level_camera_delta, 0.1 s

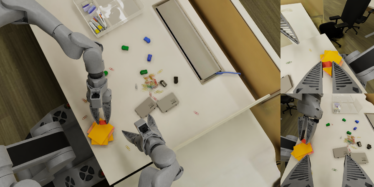R -12 1179 159, -31 82 48, 84 0 54, 118. L -163 1227 183, 3 78 -63, -100 0 -4, 31. Camera 1330, 0 97 24, 100 0 0

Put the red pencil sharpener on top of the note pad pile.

R500500500500500500502 L487515471500508500489
